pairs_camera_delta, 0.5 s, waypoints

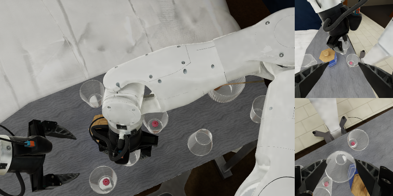R -50 138 894, -2 60 80, -99 -10 4, 69. L -172 132 814, 70 16 70, 16 92 -36, 81. Camera 967, 0 -37 -93

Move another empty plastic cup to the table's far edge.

R: position x=+8 y=-67 z=-40 rotation rx=+0.1 ry=+2.3 rz=+6.6 grip=-3 | L: position x=+0 y=+0 z=+0 rotation rx=-0.1 ry=+0.0 rz=+0.1 grip=+1
